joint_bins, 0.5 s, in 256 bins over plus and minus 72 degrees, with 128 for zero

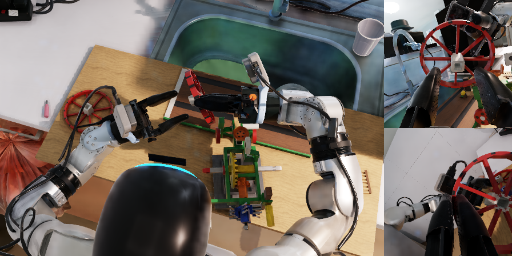R joints -64 -44 29 24 88 63 55, 299 -4 231, -7 100 0, 68 5 -73, 4. L joints -26 49 -34 3 -48 -32 -32, 313 48 178, 42 -85 32, -82 -51 -27, 40. Camera -90 -50 860, 47 8 -88, 16 -99 0

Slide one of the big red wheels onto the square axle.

128 128 128 128 128 128 128 0 128 128 128 128 128 128 128 131
